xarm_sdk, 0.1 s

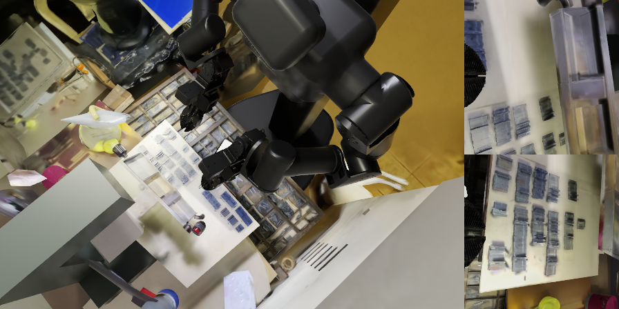R 257 -130 49, 63 7 -77, 10 -99 0, 7. L 330 52 50, 60 -8 -79, -14 -99 0, 1. Camera 385 219 1176, -15 -16 -98, -74 67 1
right.set_servo_cartesian([257.2, -129.9, 49.3, -179.8, -39.5, 5.7])
right.set_gripper_position(57)
left.set_servo_cartesian([330.3, 52.0, 50.1, -179.9, -37.4, -7.9])
left.set_gripper_position(9)

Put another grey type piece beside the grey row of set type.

right.set_servo_cartesian([230.7, -146.6, 26.7, -180.1, -39.2, 6.3])
right.set_gripper_position(54)
left.set_servo_cartesian([340.7, 48.4, 36.7, -179.7, -37.7, -9.9])
left.set_gripper_position(0)
